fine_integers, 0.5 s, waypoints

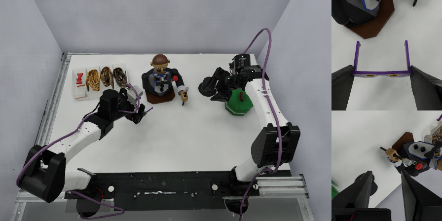R 355 -200 200, 42 44 -80, 29 77 57, 53. L 326 107 136, 64 -64 -42, -70 -71 0, 81. Camera -170 17 962, 50 -3 -87, -2 -100 3
35502,-19985,19963,5871,26342,7802,5291,32584,10727,13617,21770,-8924,13846,8123

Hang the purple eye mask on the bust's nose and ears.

35498,-19971,19964,5847,26325,7807,5260,36004,5828,22173,24438,-3199,17438,4122
